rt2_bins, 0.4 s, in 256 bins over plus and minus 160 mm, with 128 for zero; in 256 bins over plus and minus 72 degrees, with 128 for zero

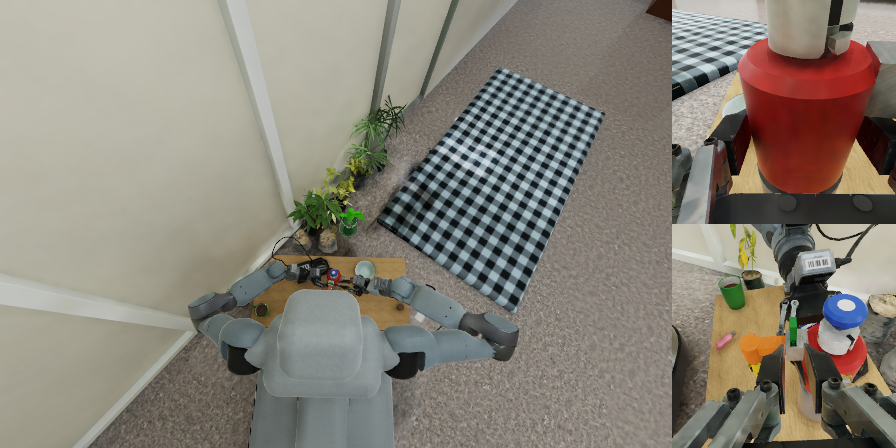R 276 -52 311, 15 85 -51, 99 -17 1, 17. L 326 -36 223, -1 -96 -26, -100 1 0, 68. Camera -4 -20 1557, 42 -1 -91, 2 -100 2

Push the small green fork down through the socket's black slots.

0 127 121 132 128 128 128 213 128 128 128 128 128 128 169
